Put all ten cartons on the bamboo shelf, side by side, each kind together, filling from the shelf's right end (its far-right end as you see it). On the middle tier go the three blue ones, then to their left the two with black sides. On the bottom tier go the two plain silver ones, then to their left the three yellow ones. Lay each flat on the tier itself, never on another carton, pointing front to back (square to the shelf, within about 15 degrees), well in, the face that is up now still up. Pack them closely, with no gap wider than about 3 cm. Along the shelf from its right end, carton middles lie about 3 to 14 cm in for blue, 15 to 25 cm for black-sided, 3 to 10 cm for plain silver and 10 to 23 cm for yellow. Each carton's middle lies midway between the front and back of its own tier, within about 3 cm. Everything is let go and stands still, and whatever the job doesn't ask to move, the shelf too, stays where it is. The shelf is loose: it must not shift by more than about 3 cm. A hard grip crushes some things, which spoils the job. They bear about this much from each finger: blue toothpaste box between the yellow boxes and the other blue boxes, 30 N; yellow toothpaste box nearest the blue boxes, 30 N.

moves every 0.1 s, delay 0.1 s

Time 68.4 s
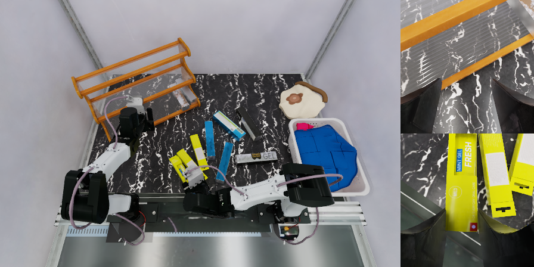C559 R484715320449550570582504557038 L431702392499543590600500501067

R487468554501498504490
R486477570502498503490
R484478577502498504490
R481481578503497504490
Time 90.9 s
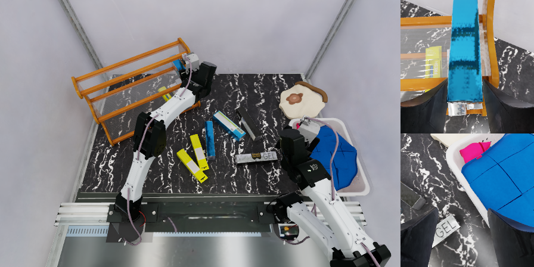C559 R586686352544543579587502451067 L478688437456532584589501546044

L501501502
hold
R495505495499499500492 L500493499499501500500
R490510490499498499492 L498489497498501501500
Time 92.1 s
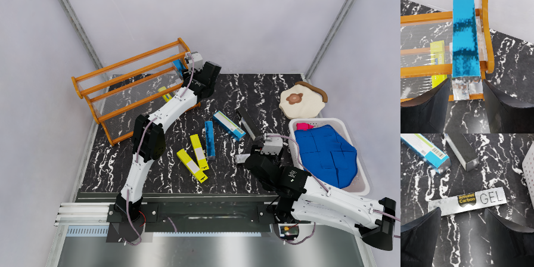C559 R552697343503545589600500496059 L481683428459535584591505542044

R422510485505473505500 L455460466503520494506
R419509484504472505500 L449461467503522493506
R417507483504470505500 L448470462502525495518
R416505481504469505500 L451478457500528496514
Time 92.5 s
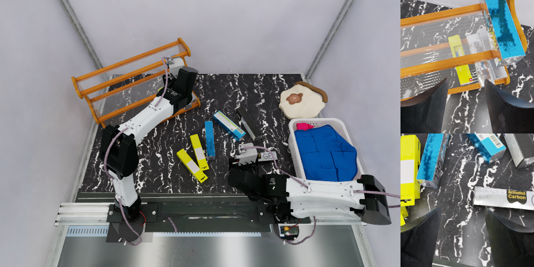C559 R529703338477543587597501525059 L464677415472539588596503529051

R416500480504468506500 L452485453498529498515
R415493480504468509500 L452488452497529498506
R427498484504473508500 L459488458498525499500
R439501486504478507500 L465491462499523499500
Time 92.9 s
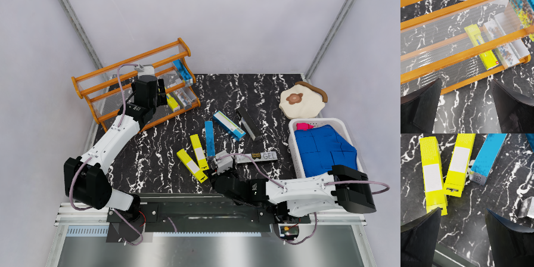C559 R507709332453543577586500552059 L443673400489543590599500512067

R460506491503485504500 L478494473499518500500
R478510494502491502500 L485499480499513500500
R489503499502497503500 L495499490500508500500
R495498502502500503500 L500499495500504500500
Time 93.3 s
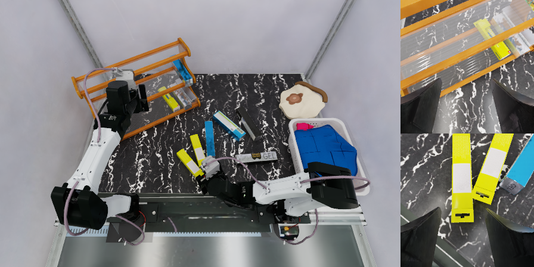C559 R497714329443542570578500563059 L431670393497543590600499504067

R495494502501501503500 L503498497501503500500
R496493502501501503500 L503497498501503500500
R496494502 L504496499502503500500
R497494502 L504496499502503500500
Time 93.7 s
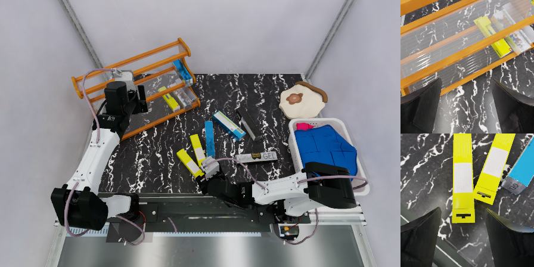C559 R497715329442542570578501563059 L431670392497544590600500503067

R496494502 L504496499502503500500
R496494502 L504496499502504500500
R496494502 L504496499502504500500
R497494502 L504496499502504500500
R497494502 L504496499502503500500
R497494502 L504496499502503500500
R497494502 L503496499502503500500
R497494502 L503496499502503500500
R497494502 L503496499502503500500
R495499505503501504500 L503496499502503500500
R493504508504502507500 L503496499502503500500
R494519508504502506500 L503496499
R499533507503501503500 L503496499
R499535506502499501500 L502497499
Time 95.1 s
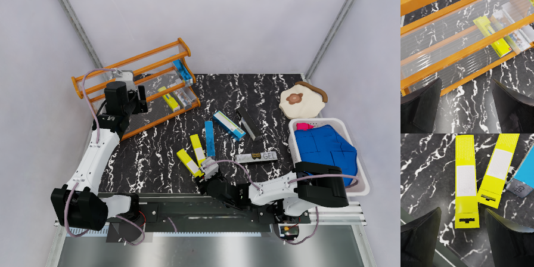C559 R495719330441539571578503563059 L431670392498544590600500502067

R495529507501498500500 L502496499
R484510512501498503500 L502496499
R476497517501497505500 L502497499
R475491518501498505500 L502496499
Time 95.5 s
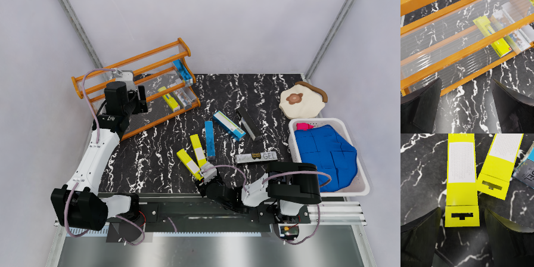C559 R495730332442540571578500563059 L431670392498544590600500502067

R479493517501498504500 L502497499
R487496510 L502496499
R493499506 L502496499
R499502502499499499491 L502496499
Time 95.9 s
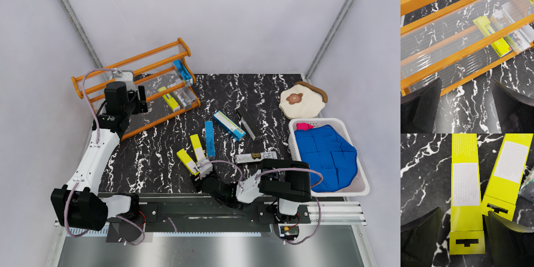C559 R490728336441538571578502563059 L431670392498544590600500502067

R504505500499499498491 L502496499
R504505500499500498482 L502496499
R504505500499500498482 L502497500
R501490502499500500482 L501498500
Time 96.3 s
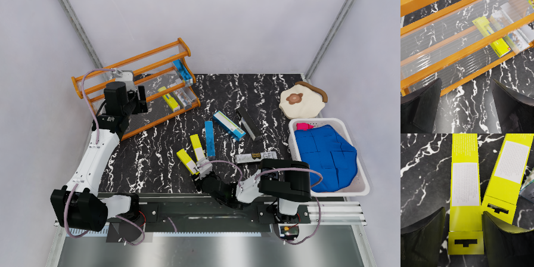C559 R490729336441538571578502563043 L431670391499543590600500501067

R498475503500501502482
R499465501500501501482
R498456500501501502491
R497448501501501503491
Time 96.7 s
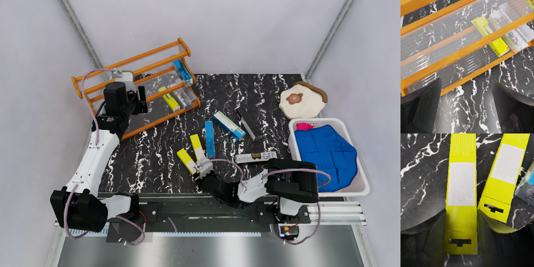C559 R491725335441539571578501563037 L431670391500543590600500500067

R499446502501501503491 L500499502
R492456515501502501490 L500499502
R484465528501503501490
R472478550501506500490
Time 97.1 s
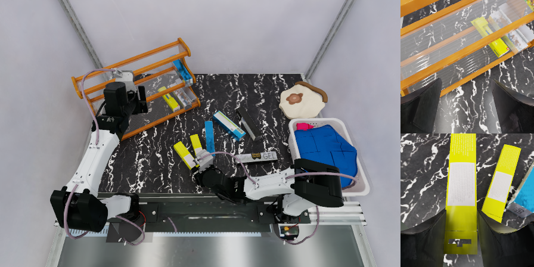C559 R488710337440535572578504563037 L431669391500543590600500500067

R466489566501508500490
R461500573501509499490
R459503572501508499490
R462501563501507501490
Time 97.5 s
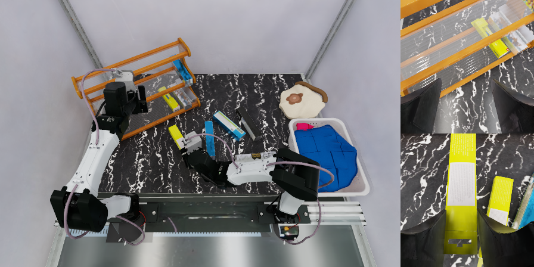C559 R479709356449536578585504553037 L432669392500542591600500500067

R465499556501505502490
R475497542501503502490
R482497532
R493502516500500499490
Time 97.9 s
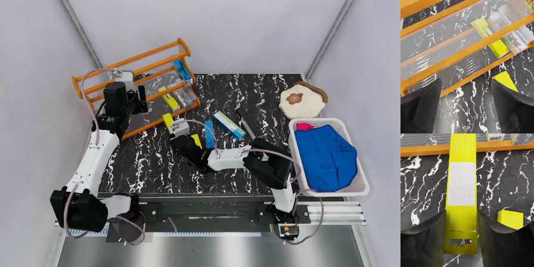C559 R469712372455536582588504547037 L432669392500542591600500500067

R500506506500499498490
R501503502
R501500502
R501500502
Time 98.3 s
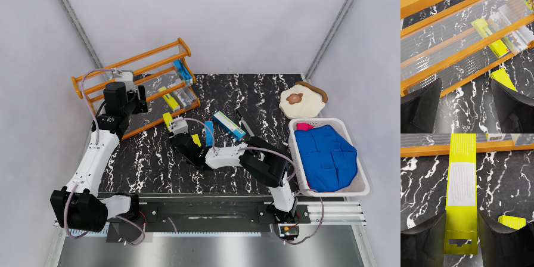C559 R468713374456537582588503547037 L432669392500542591600500500067

R501500502
R501500502
R501500502
R501500502
R501500502
R501499502
R500498503
R500498503
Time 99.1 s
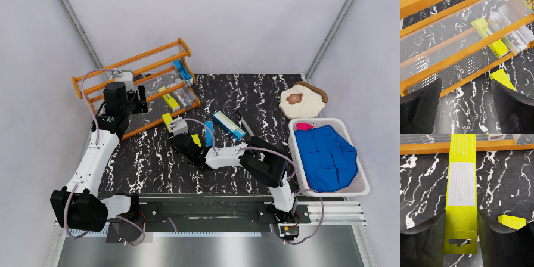C559 R468714374455537581588502548037 L432669392500542591600500500067

R500498502
R500497502
R500497502
R491493514501499502490
R483489526502498502490
R475490545502497502490
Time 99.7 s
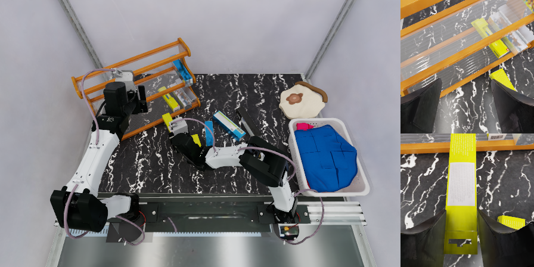C559 R468714375455537581588502548037 L431669392500542591600500500067

R470489558502497502490
R470492563501497501490
R471496562
R472498557
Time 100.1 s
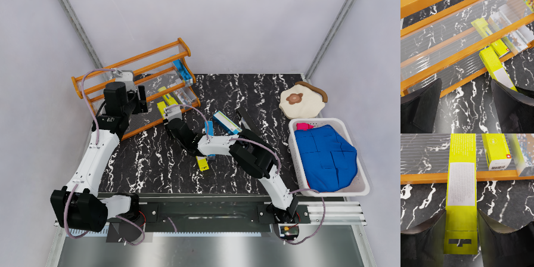C559 R460713393454535582587503549037 L431669392500543590600500500067

R473498553500497499490
R477498545
R481499539500498500490
R488501530
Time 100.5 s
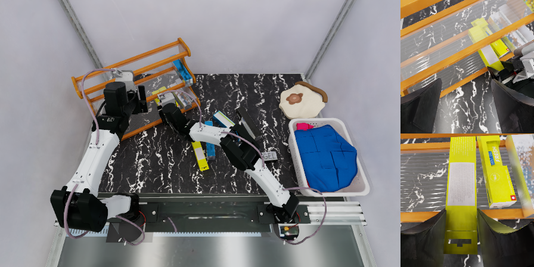C559 R452715411453534581587503549037 L431669392500543590600500500067

R492503525
R496505517
R497503513500500501490
R501511505498500499490
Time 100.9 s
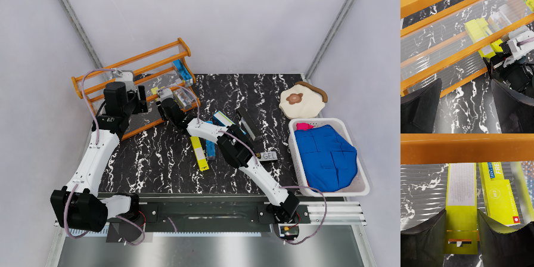C559 R450719418453535581587502550037 L431669392500543590600500500067

R502517499496499497490
R501511498497500498490
R501504498
R501503498
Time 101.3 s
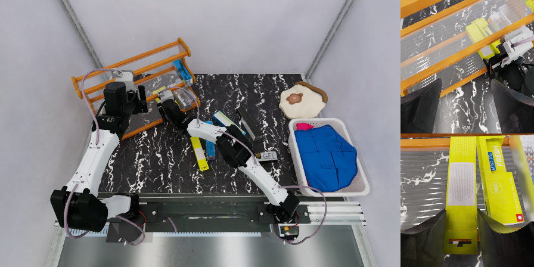C559 R450723418453538580587502550037 L431669392500543590600500500067

R501503498
R501503498
R501503498
R501503498
R501503498
R501503498
R501503498
R501503498
R501503499
R501503499
R501503499
R501503499
R501503499499500499514
R501503499499500499507
R501502499499500499506
hold
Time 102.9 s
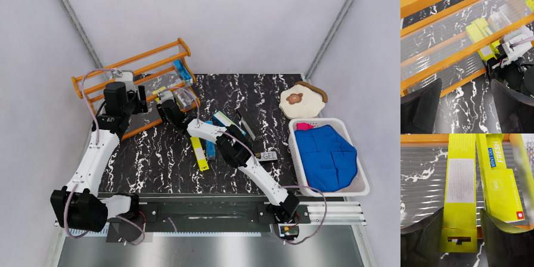C559 R451724418454540579587501550045 L431669392500543590600500500067

R498496501
R497495502
R497494502502500502500
R497486502502500502500
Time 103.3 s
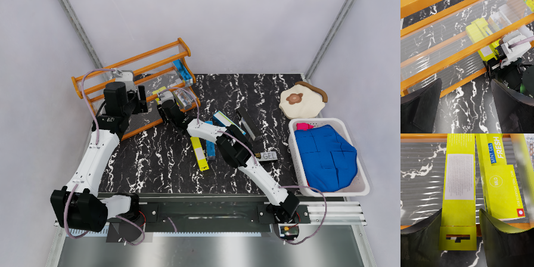C559 R451725417455541579587500550044 L431669392500543590600500500067

R497479502502500502500
R498472499502501502500
R499465496503501502500
R504454489504501505500
R509443483505502507500
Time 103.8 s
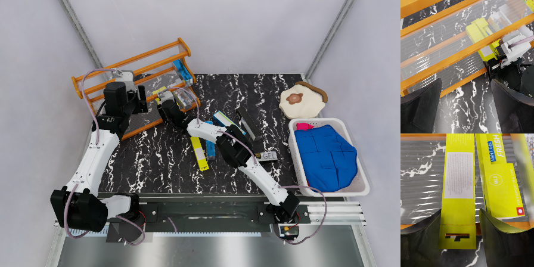C559 R452725417455543579587500549044 L431669392500543590600500500067

R531437483505505507500
R546434488506508507500
R563433495506511506500 L503507493499495500493
R572431502506513507500 L507514487498490499493
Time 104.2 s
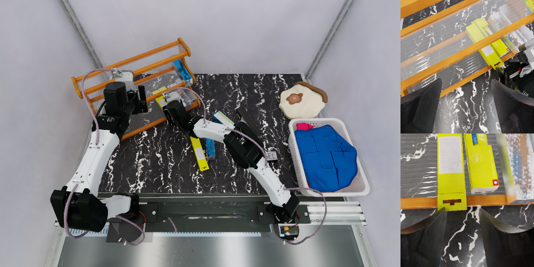C559 R463718409459546578588499547044 L431669392500543590600500500067

R582435507505515505516 L521525475496487499495
R587441506504516504516 L533527466497485499500
R585446501503515502520 L541530459497484500500
R583450495501514501509 L541534457497482500500
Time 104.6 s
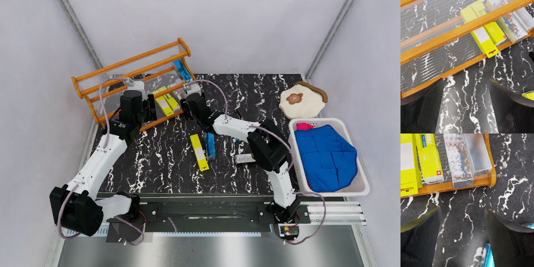C559 R488704409469546584594499535060 L441679385495548588600501505061

R581453493500512501506 L540537456497481501500
R581455492500512501500 L538538457498480501500
R581457491499510501500 L538534460499481501500
R579460490499508500500 L539529463500482500500
